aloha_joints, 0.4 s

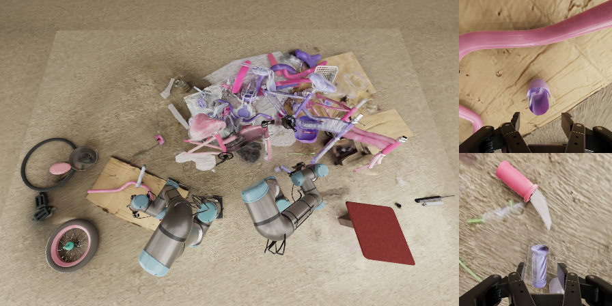R joints 21 -113 149 -119 -80 241, 251 -374 66, 13 15 -98, -77 64 0, 54. L joints 148 -83 141 -174 -66 -41, 28 742 83, -15 55 -82, -97 -26 0, 65. Camera 94 113 1248, 25 -3 -97, -3 -100 2
[2.590, -1.440, 2.468, -3.043, -1.144, -0.711, 0.75, 0.369, -1.981, 2.592, -2.085, -1.392, 4.208, 0.61]

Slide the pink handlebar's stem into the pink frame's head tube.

[2.670, -1.473, 2.323, -2.801, -1.289, -0.960, 0.75, 0.370, -1.980, 2.593, -2.087, -1.392, 4.208, 0.62]
